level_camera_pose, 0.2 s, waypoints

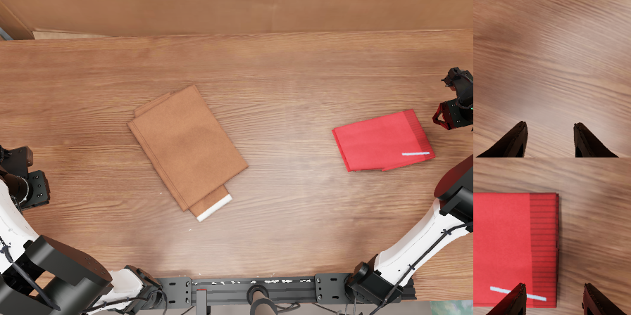R 528 790 383, -8 97 24, 97 1 26, 36. L -451 750 167, -11 99 10, 94 7 34, 33. Camera 906, 0 94 33, 100 0 0
R632698346492597524597501526036 L387688292489599510594507534033

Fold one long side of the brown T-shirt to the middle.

L388686290488599511592508538035
